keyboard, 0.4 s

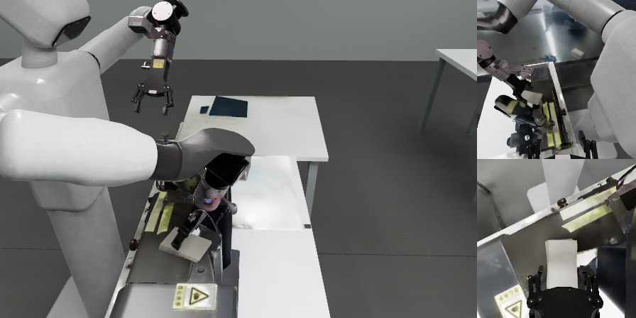R -122 598 604, -38 90 19, 46 1 89, 69. L -227 389 846, -14 71 -69, -98 0 20, 70. Camera 790, 0 54 84, 100 0 0

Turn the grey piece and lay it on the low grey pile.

R> d6 r23 s3 k1 l2
